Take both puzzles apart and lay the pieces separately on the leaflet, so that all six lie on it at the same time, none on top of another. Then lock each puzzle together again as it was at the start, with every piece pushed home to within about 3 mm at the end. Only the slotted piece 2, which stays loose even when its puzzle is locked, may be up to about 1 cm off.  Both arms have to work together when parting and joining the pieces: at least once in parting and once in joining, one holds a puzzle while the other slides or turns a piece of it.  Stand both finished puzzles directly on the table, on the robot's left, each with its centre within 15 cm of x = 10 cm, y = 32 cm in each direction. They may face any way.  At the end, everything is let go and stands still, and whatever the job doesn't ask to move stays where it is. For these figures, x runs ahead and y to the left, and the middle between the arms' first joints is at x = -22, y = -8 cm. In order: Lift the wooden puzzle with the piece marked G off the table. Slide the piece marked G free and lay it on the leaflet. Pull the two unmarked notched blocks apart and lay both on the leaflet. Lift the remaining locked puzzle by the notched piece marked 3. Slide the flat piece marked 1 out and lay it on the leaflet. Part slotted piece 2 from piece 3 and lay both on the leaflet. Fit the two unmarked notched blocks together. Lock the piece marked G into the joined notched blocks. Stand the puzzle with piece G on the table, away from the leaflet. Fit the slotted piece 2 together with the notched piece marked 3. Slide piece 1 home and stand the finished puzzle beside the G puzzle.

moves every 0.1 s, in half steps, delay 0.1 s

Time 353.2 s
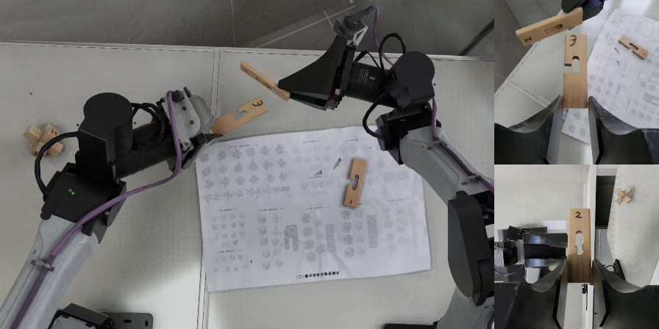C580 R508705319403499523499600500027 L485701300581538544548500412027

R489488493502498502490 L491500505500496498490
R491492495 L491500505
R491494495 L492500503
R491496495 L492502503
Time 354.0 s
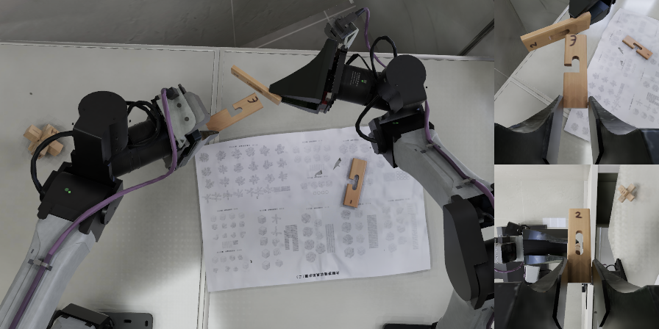C580 R504704317402498522498600500027 L483701301580538546550500413027

R498494498 L496502500
R498494498 L496502500
R498494500
R498494500
R500494500
R500494500
R500494500
R500494500
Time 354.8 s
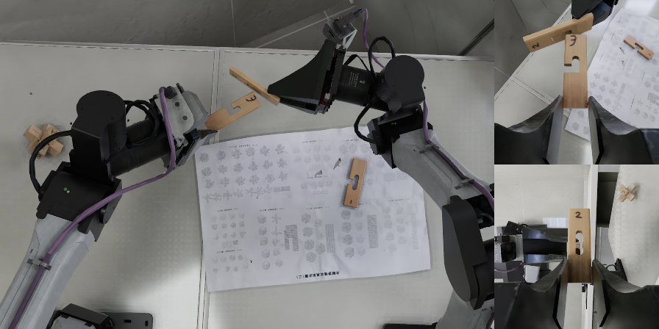C580 R504704317402498522498600500027 L482701302580538547551500414027

R500494500
R500494500
R500494500
R500494500
R500494500
R500494500
R500494500
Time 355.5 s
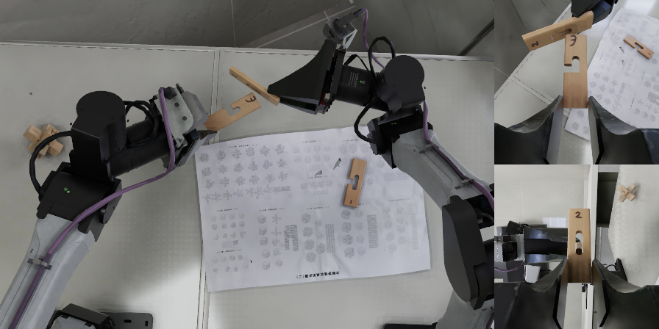C580 R504704317402498522498600500027 L482701301580538546550499413027

R500496502
R500498502
hold
hold
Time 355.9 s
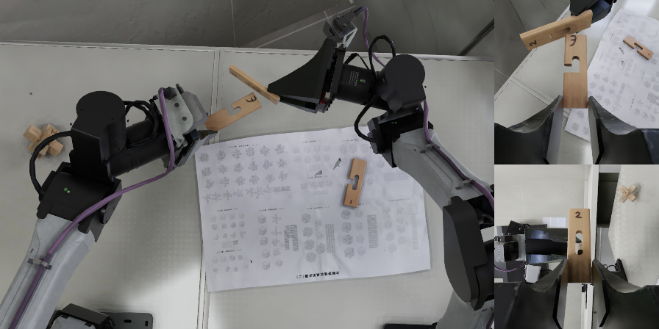C580 R504704317402498522498600501027 L482701301580538546550499413027

hold
R500500500 L498498500
hold
R498500498 L498496500500498500490
L498496500
R496500498 L496496500
R496500496 L496494502
R494500497 L494494503
R493500495 L496494500502498502490
